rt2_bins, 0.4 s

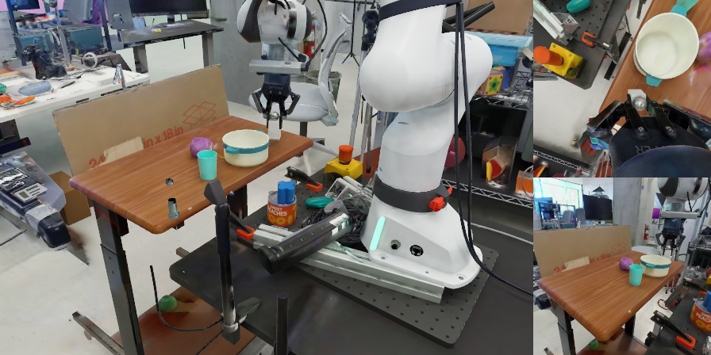R 481 -194 64, -11 18 -98, 86 51 0, 31. Camera -257 693 509, 58 -67 -47, -75 -66 0

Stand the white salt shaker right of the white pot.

0 128 129 116 128 128 128 255
